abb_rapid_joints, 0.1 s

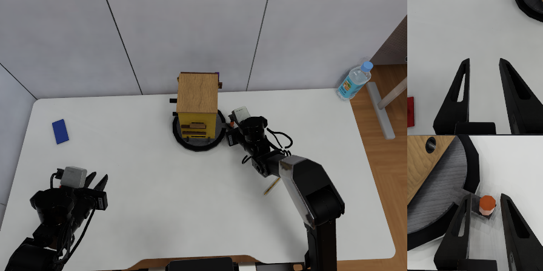R joints 22 126 -68 -27 1 0, 506 -126 35, 79 32 -53, 37 -93 0, 31. L joints -14 67 -43 4 0 0, 290 258 180, 82 -20 -53, -24 -97 0, 32. Camera 72 -12 879, 42 -1 -91, -5 -100 -1
T_ROB_R: MoveAbsJ [21.8,125.8,-67.7,-27.4,0.8,-0.4], vmax, fine, tool0;
T_ROB_R: g_MoveTo 30.8;
T_ROB_L: MoveAbsJ [-14.2,67.4,-42.6,4.4,0.0,0.0], vmax, fine, tool0;
T_ROB_L: g_MoveTo 31.6;

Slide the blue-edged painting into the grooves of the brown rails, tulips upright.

T_ROB_R: MoveAbsJ [21.8,124.1,-66.2,-27.2,0.8,-0.4], vmax, fine, tool0;
T_ROB_R: g_MoveTo 32.1;
T_ROB_L: MoveAbsJ [-11.7,69.1,-42.6,3.4,-0.8,0.1], vmax, fine, tool0;
T_ROB_L: g_MoveTo 65.7;
